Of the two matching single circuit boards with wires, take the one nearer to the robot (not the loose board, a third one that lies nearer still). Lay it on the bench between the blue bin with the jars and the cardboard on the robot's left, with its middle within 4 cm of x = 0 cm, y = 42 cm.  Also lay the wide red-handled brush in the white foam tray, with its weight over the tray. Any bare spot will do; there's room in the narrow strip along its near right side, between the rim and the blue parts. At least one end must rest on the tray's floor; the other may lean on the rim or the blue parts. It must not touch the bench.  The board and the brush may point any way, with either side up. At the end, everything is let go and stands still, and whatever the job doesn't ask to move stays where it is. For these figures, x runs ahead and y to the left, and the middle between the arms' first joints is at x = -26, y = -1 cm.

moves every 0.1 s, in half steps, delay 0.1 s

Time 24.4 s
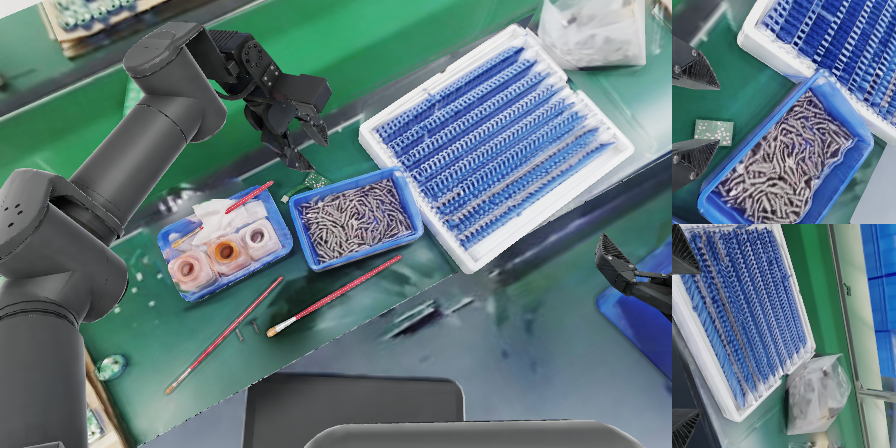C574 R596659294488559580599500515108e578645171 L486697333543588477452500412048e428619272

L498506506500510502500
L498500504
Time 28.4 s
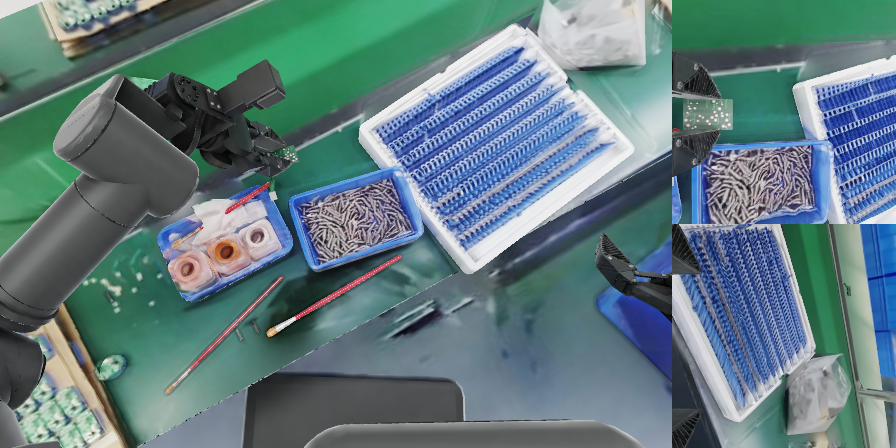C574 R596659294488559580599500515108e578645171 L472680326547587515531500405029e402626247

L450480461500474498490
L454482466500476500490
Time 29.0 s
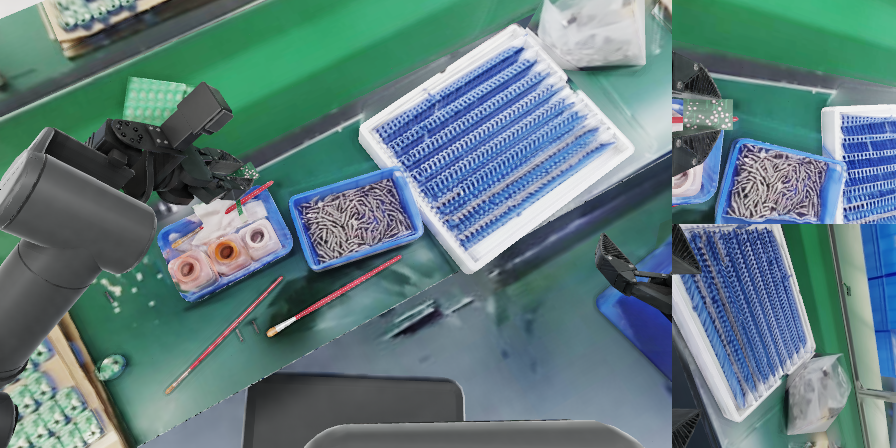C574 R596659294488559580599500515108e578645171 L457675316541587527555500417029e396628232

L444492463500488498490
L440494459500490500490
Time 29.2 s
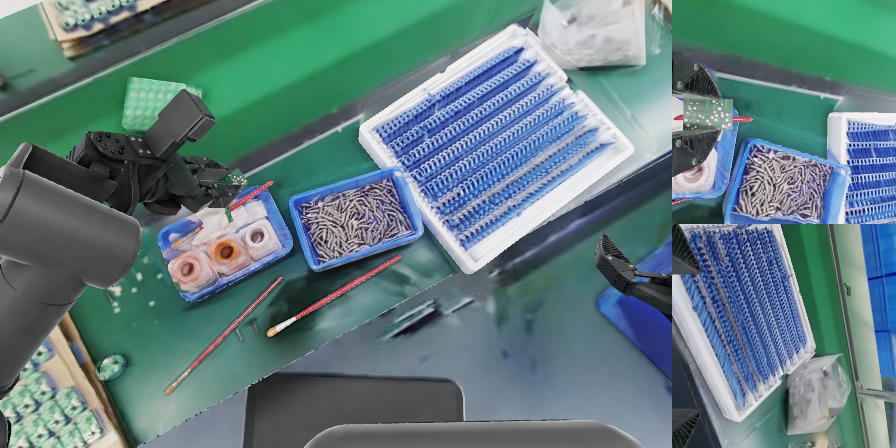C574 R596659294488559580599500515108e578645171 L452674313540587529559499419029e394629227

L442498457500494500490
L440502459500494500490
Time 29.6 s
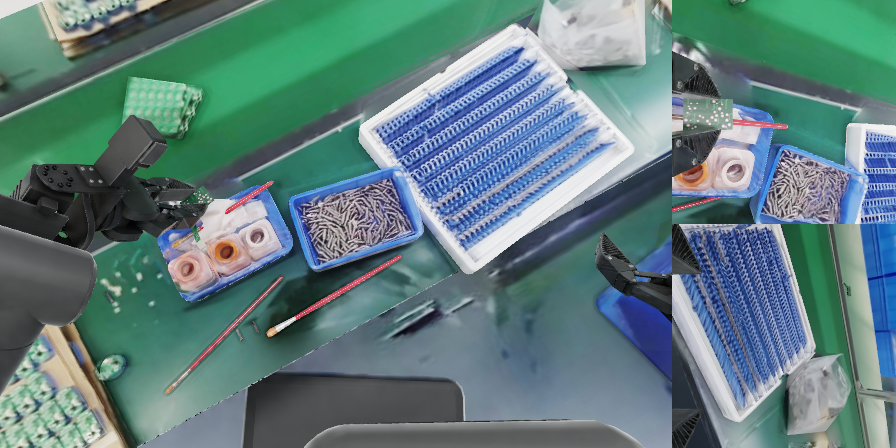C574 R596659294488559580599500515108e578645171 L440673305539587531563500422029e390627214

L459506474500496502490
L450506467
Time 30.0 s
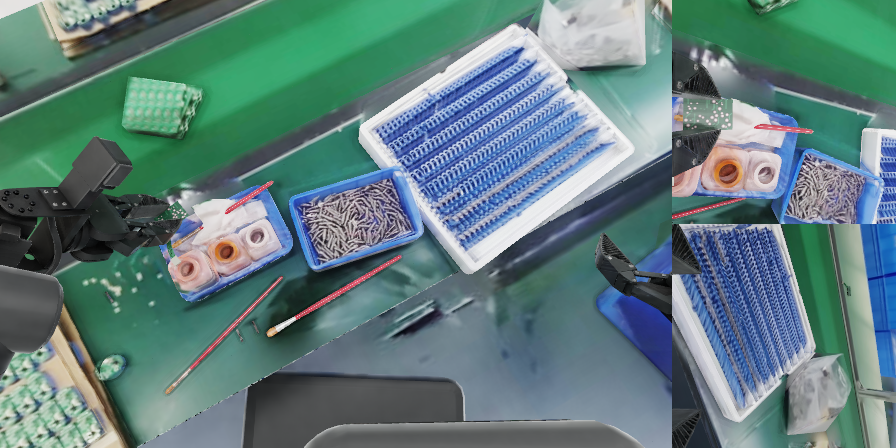C574 R596659294488559580599500515108e578645171 L430673299538587532565500424029e389624203

L457510476
L448512469500496500490
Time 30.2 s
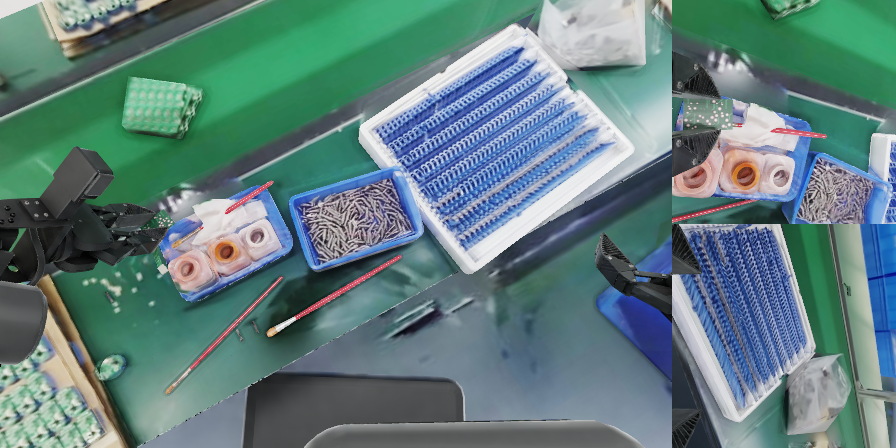C574 R596659294488559580599500515108e578645171 L427674297537587532566499425029e389624199

L434516461500492500490
L459510474
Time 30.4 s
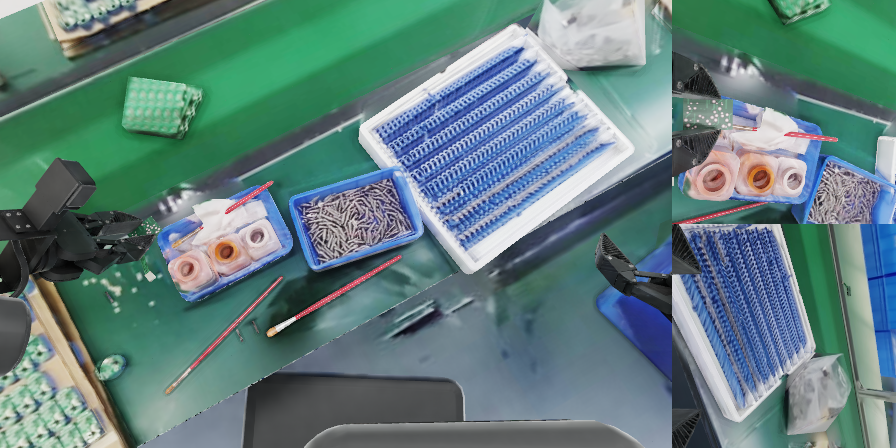C574 R596659294488559580599500515108e578645171 L421675293537587533567500426029e390623193

L463524478498496500490
L457538476500496500490
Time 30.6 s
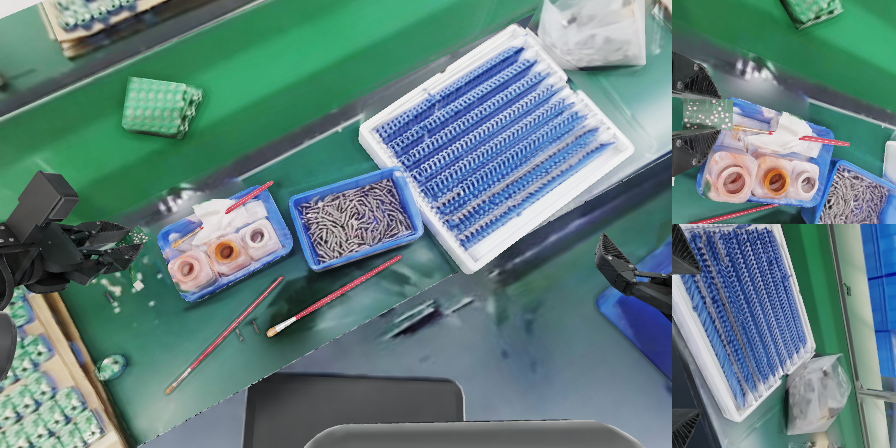C574 R596659294488559580599500515108e578645171 L417677291537587534568500426029e391622188

L446548469498492500490
L455556476498492500490
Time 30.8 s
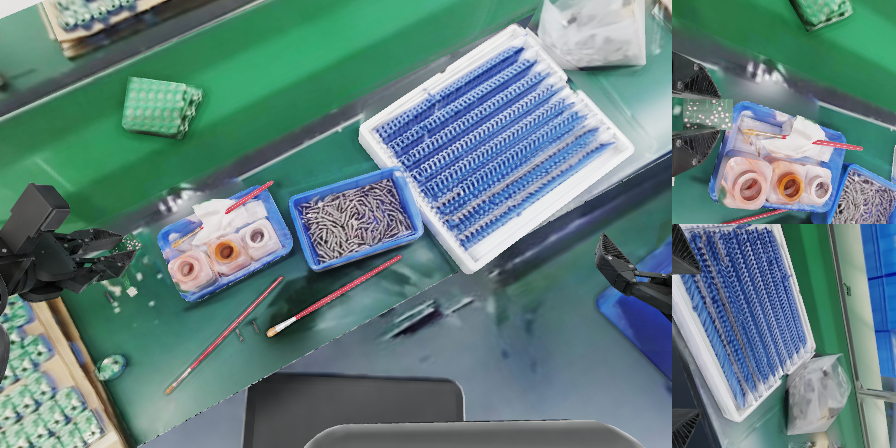C574 R596659294488559580599500515108e578645171 L412681289537586534569500427029e392622185

L465564484498494500490
L477564485498496500490
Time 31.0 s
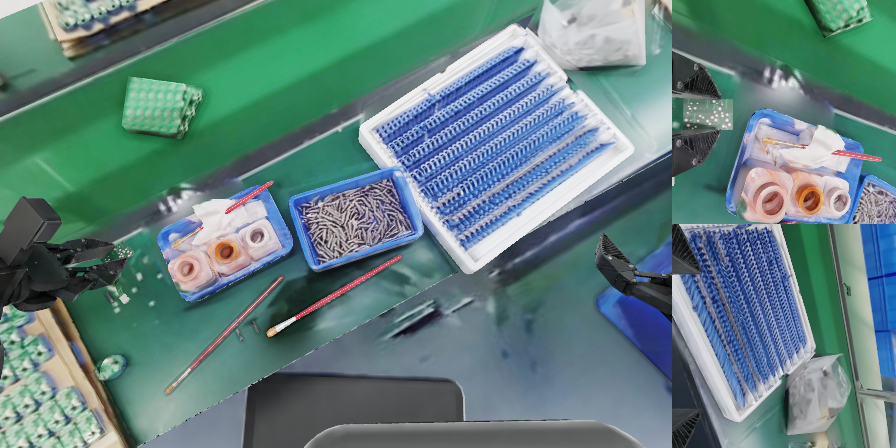C574 R596659294488559580599500515108e578645171 L408686287536587535571500429029e394622182

L485544489
L490536491498496500490
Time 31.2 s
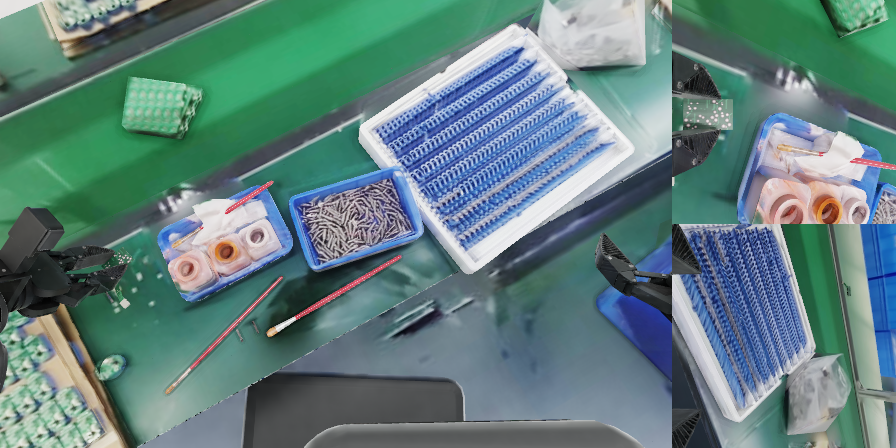C574 R596659294488559580599500515108e578645171 L406692286535587535571500430029e395623181

L490536495
L492534496
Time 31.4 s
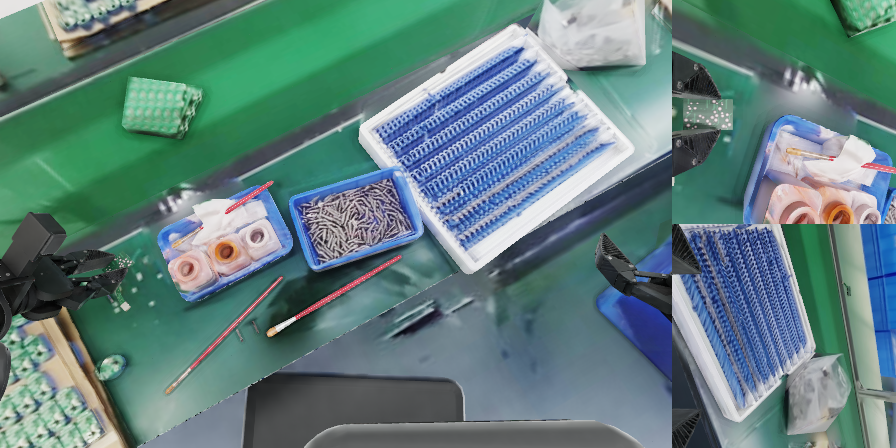C574 R596659294488559580599500515108e578645171 L404695285534587535572500431029e395624181

L494528498
L496522500500498500490
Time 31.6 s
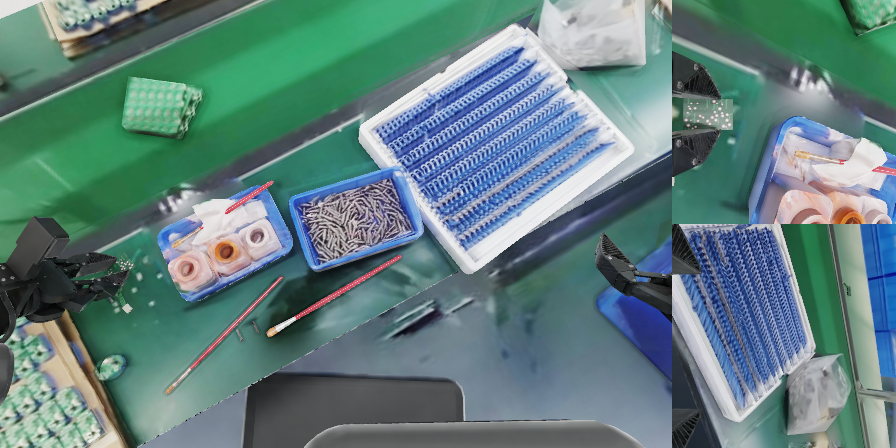C574 R596659294488559580599500515108e578645171 L404698285534587535572499431029e396624181

L496518500
L496514500
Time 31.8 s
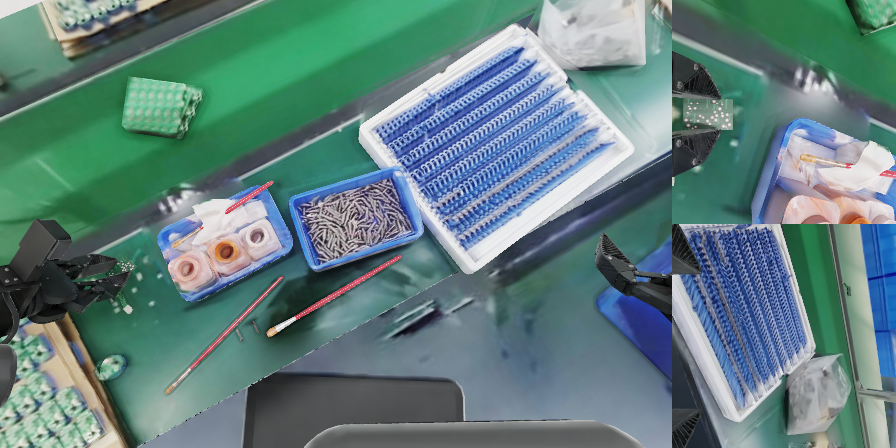C574 R596659294488559580599500515108e578645171 L403700285534587535573499431029e396625181

L498512498
L498512500502498500490
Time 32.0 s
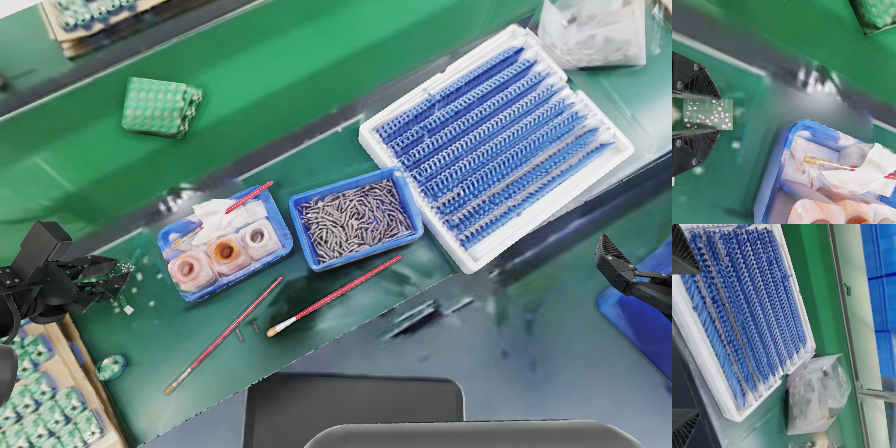C574 R596659294488559580599500515108e578645171 L403702285534587535573499432029e396625181

L498512500
L498510498
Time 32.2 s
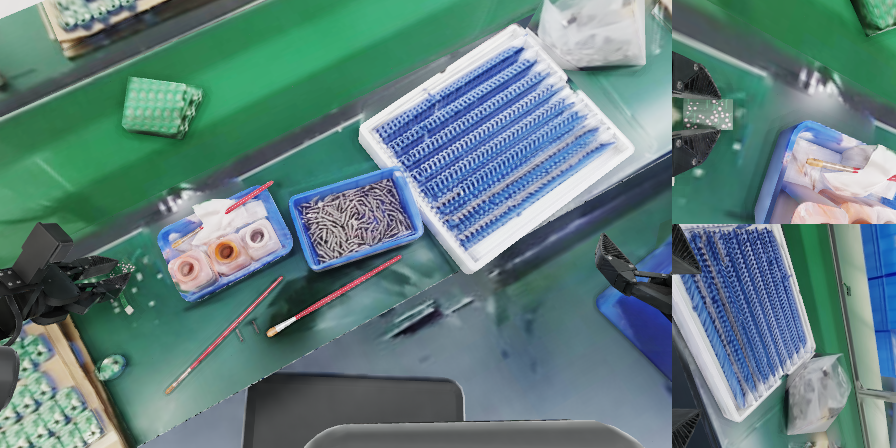C574 R596659294488559580599500515108e578645171 L402703285534587536573500432029e397625181

L498508500
L500506500
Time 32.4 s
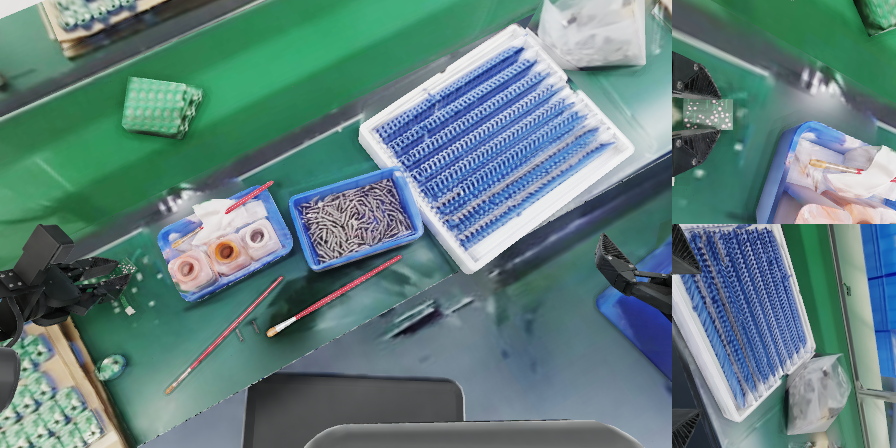C574 R596659294488559580599500515108e578645171 L402704284534587536574500432029e397625181

hold
hold
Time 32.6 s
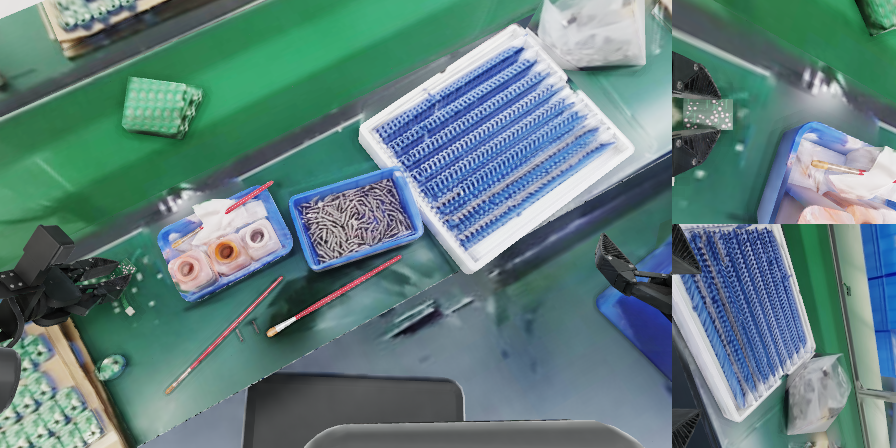C574 R596659294488559580599500515108e578645171 L402704284534587536574500432029e397625181

hold
L500510500
L500518500
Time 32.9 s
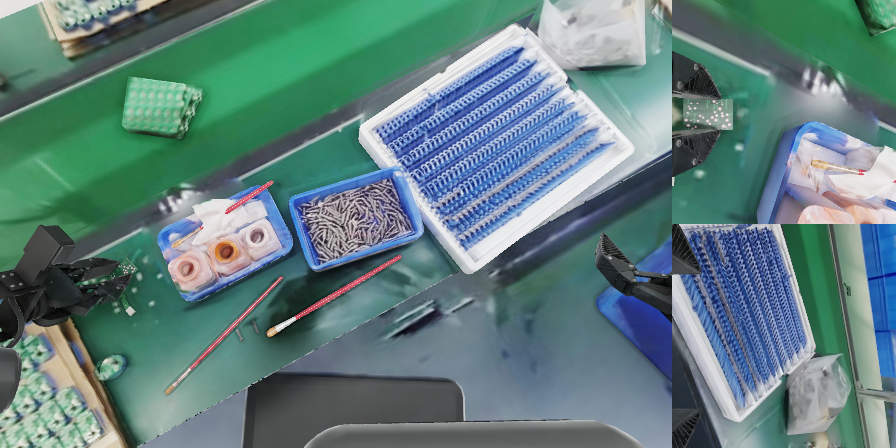C574 R596659294488559580599500515108e578645171 L402704285534587536573500432029e397626181

L500520500
L500510500
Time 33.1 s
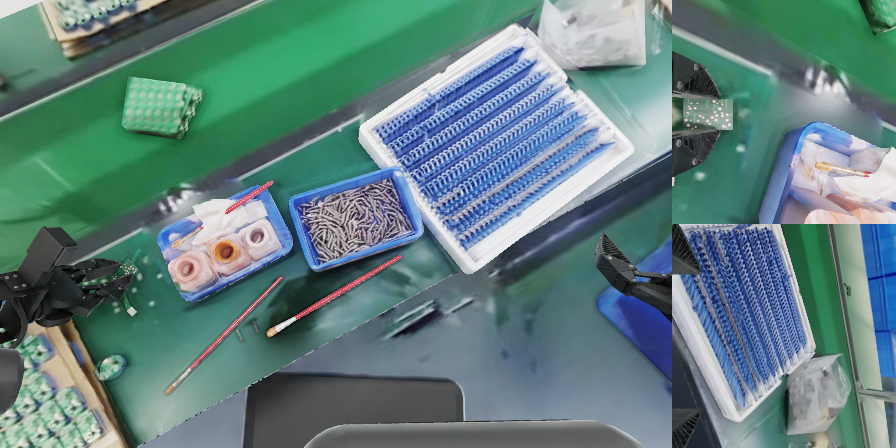C574 R596659294488559580599500515108e578645171 L402706284534587536574500432029e397626181

L500508500
L500510500
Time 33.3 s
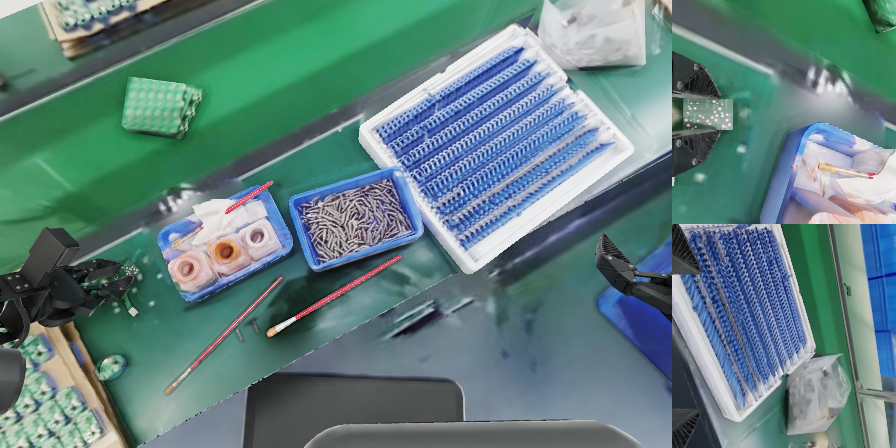C574 R596659294488559580599500515108e578645171 L402707285534587536574500432029e398626182

L500512500
L500510500
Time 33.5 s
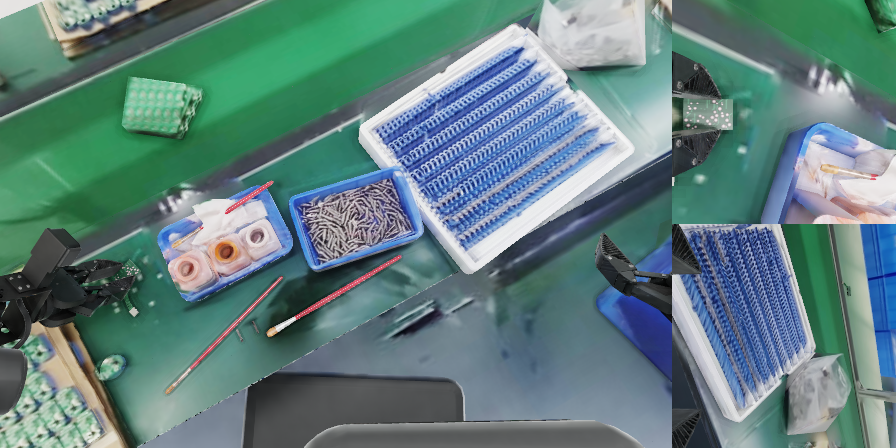C574 R596659294488559580599500515108e578645171 L402708285534587536574500432029e398627182

L502510500
L502510500
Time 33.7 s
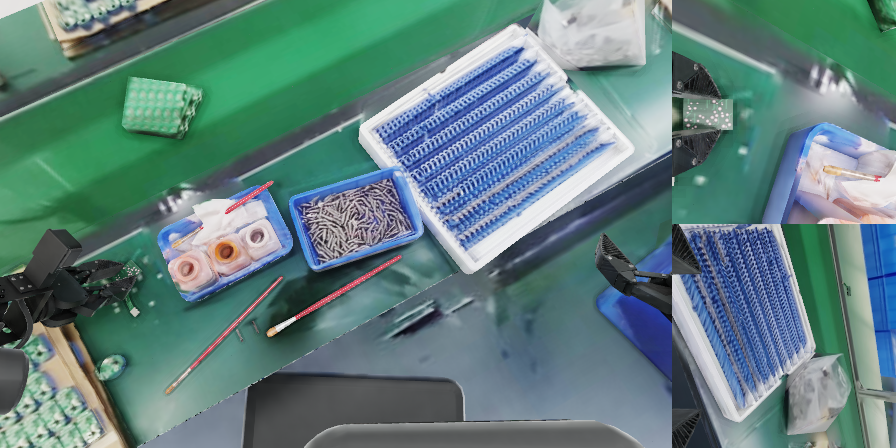C574 R596659294488559580599500515108e578645171 L402709285534587536574500432029e398627182

L500506500
hold
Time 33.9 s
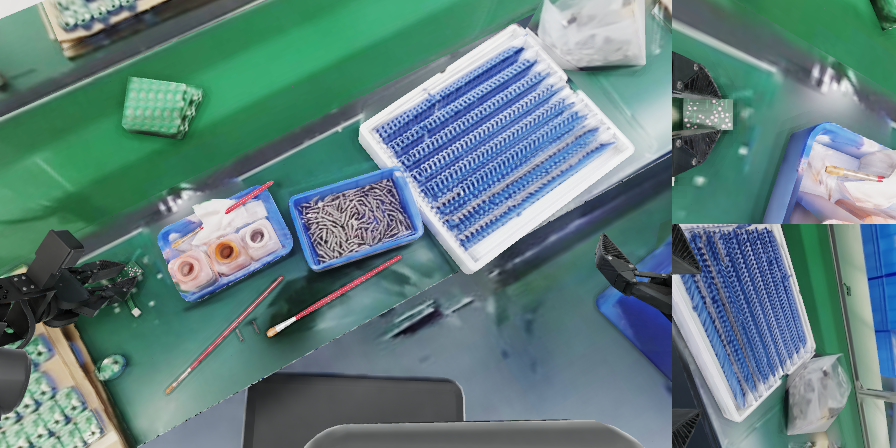C574 R596659294488559580599500515108e578645171 L402710285534587536574500432029e398627182

hold
hold
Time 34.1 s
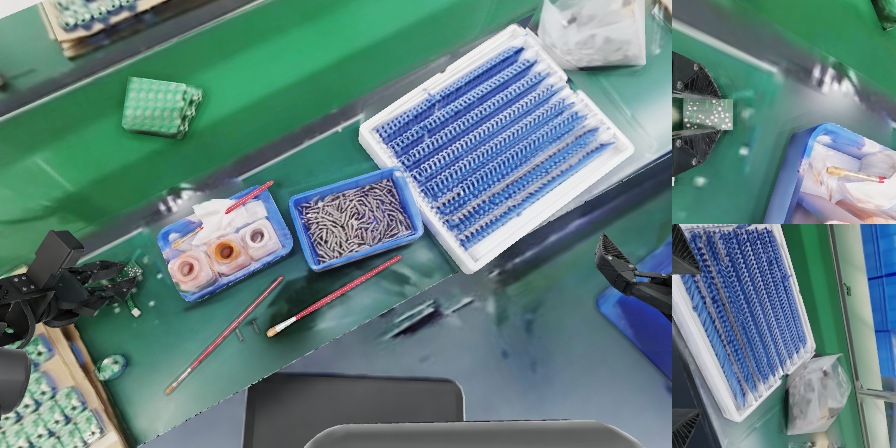C574 R596659294488559580599500515108e578645171 L402710284534587536574500432029e398627182

L500500500500500500518
L500500500500500500518
L500500500500500500516
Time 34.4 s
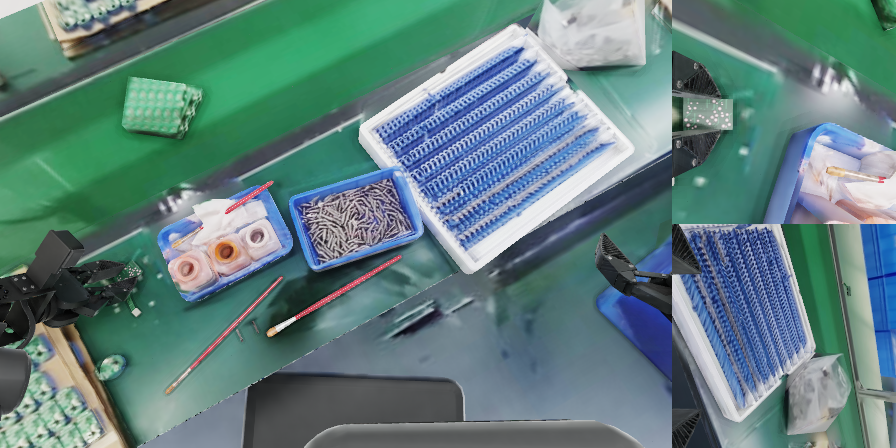C574 R596659294488559580599500515108e578645171 L402710285534587536574500432030e398627182

L500500500500500500507
hold
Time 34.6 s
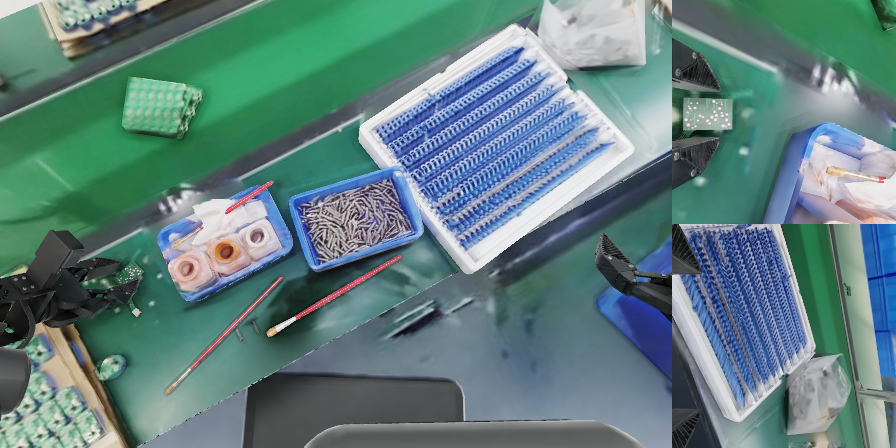C574 R596659294488559580599500515108e578645171 L402710285534587536574500432045e398627182

hold
hold
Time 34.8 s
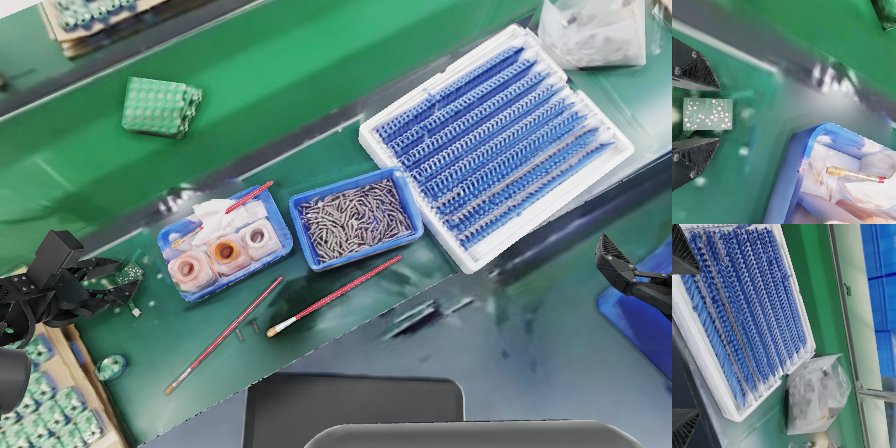C574 R596659294488559580599500515108e578645171 L402710285534587536574500432046e398627182

hold
L500474500
L500448500
L492416496
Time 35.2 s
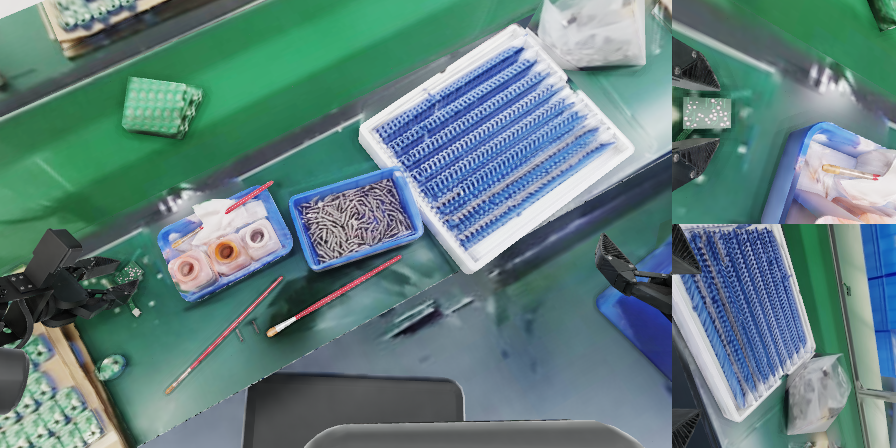C574 R596659294488559580599500515108e578645171 L402707285534587536574500432046e397626182

L487400489
L469400478
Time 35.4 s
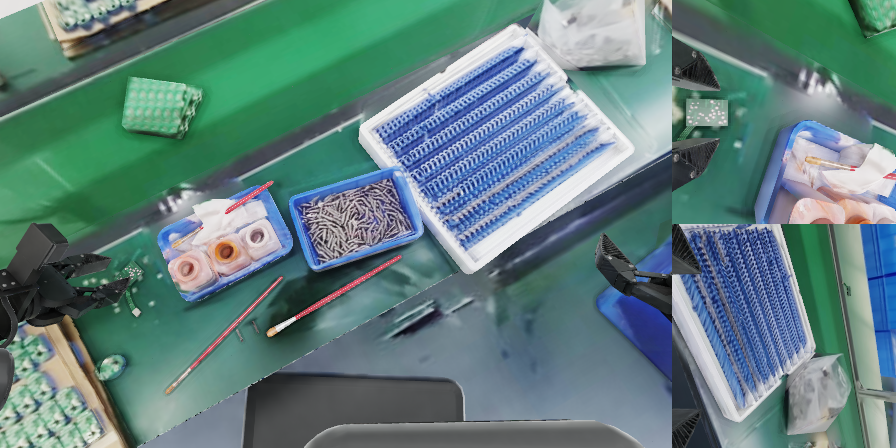C574 R596659294488559580599500515108e578645171 L402698284534587536574499432046e396624180

L458408466
L446414455
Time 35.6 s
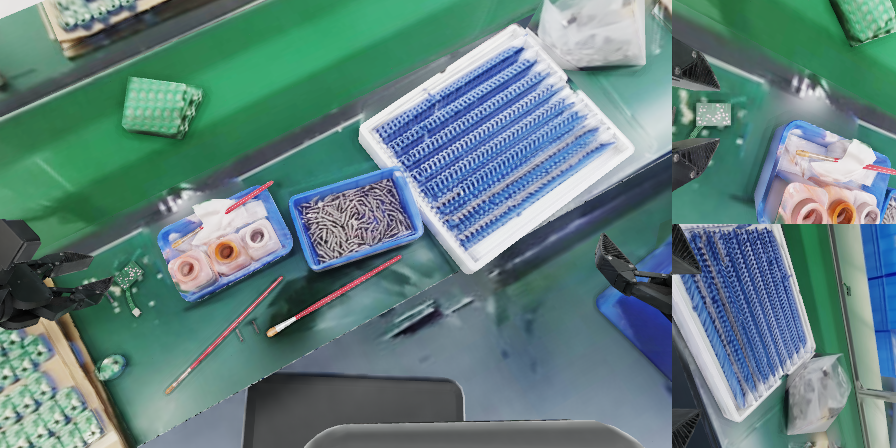C574 R596659294488559580599500515108e578645171 L400690282534587536573500432046e395621178

L442418453
L463452472
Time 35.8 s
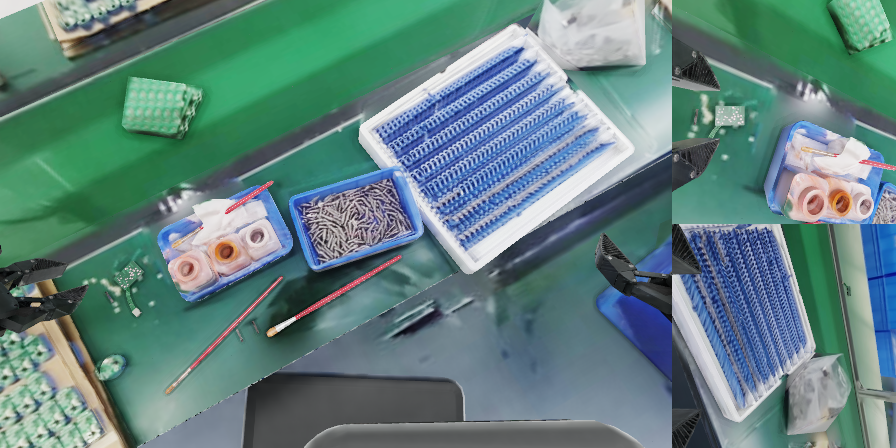C574 R596659294488559580599500515108e578645171 L394680277534587536573499432046e395617173

L486484491
L502498498
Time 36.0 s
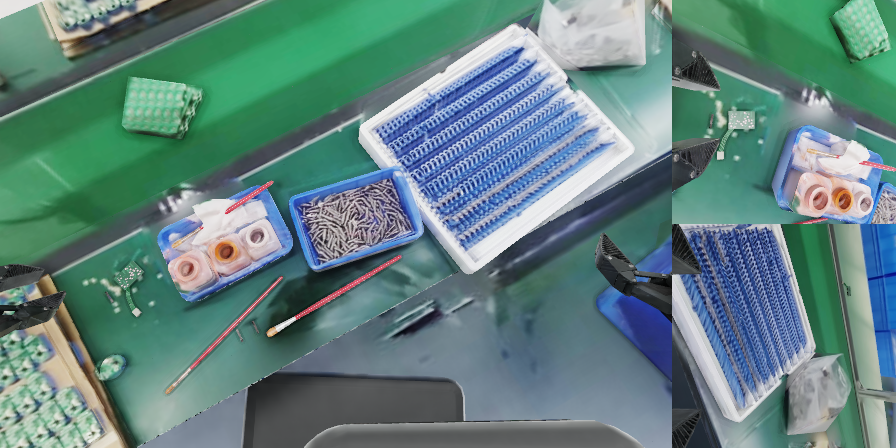C574 R596659294488559580599500515108e578645171 L390676275533587537574500432046e395615171

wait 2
R474508507496488494500
R447514513495478488500
